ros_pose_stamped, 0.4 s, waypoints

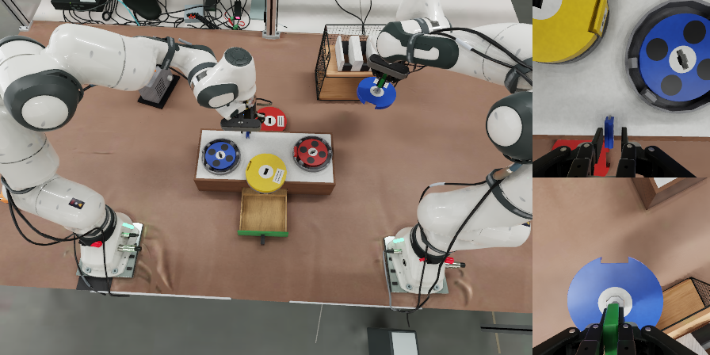R 521 -391 231, 0 1 -100, 42 91 0, 14. L 357 77 146, 0 1 -100, -3 100 1, 26. Camera -248 -16 1116, 40 1 -92, 5 -100 1
right_pose: {position: {x: 0.5215, y: -0.3906, z: 0.2306}, orientation: {x: -0.217, y: -0.976, z: -0.002, w: 0.002}}
right_gripper: {position: 0.0136}
left_pose: {position: {x: 0.3567, y: 0.0769, z: 0.1462}, orientation: {x: -0.013, y: 1.000, z: 0.004, w: 0.000}}
left_gripper: {position: 0.0260}

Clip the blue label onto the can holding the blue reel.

right_pose: {position: {x: 0.5216, y: -0.3901, z: 0.2311}, orientation: {x: -0.211, y: -0.978, z: 0.000, w: -0.001}}
right_gripper: {position: 0.0002}
left_pose: {position: {x: 0.3597, y: 0.0725, z: 0.1487}, orientation: {x: -0.008, y: 1.000, z: 0.002, w: -0.001}}
left_gripper: {position: 0.0257}
